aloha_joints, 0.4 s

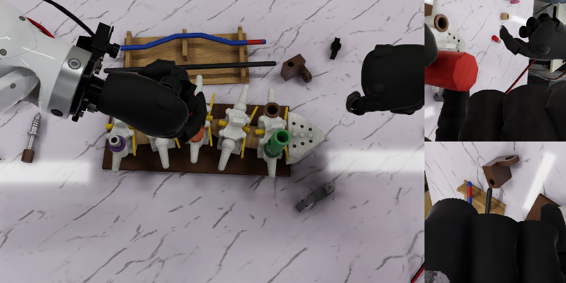R joints -24 -24 0 -90 -90 -34 -31, 443 -250 128, 10 -10 -99, -36 -93 6, 43, tips -26 -113 211, -14 -166 206, -24 -125 103, -9 -127 94, 10 -120 89. L joints 36 -37 -17 -98 129 -10 58, 409 40 207, 55 -34 -76, -49 -87 4, 19, tips -1 146 194, 2 164 186, -15 136 94, 0 135 82, 16 127 79. Camera 151 -2 700, 35 2 -93, 0 -100 -2
[0.635, -0.648, -0.298, -1.717, 2.258, -0.177, 1.015, 0.20, -0.001, 0.146, 0.194, 0.002, 0.164, 0.186, -0.015, 0.136, 0.094, 0.000, 0.135, 0.082, 0.016, 0.127, 0.079, -0.423, -0.416, -0.007, -1.571, -1.564, -0.602, -0.537, 0.46, -0.026, -0.113, 0.211, -0.014, -0.166, 0.206, -0.024, -0.125, 0.103, -0.009, -0.127, 0.094, 0.010, -0.120, 0.089]

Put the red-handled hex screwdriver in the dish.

[0.793, -0.444, -0.404, -1.850, 1.870, -0.188, 0.715, 0.01, -0.001, 0.146, 0.194, 0.002, 0.164, 0.186, -0.015, 0.136, 0.094, 0.000, 0.136, 0.082, 0.016, 0.127, 0.079, -0.543, -0.401, 0.051, -1.422, -1.213, -0.362, -0.193, 0.48, -0.026, -0.113, 0.211, -0.014, -0.165, 0.206, -0.024, -0.125, 0.103, -0.009, -0.127, 0.094, 0.010, -0.120, 0.089]
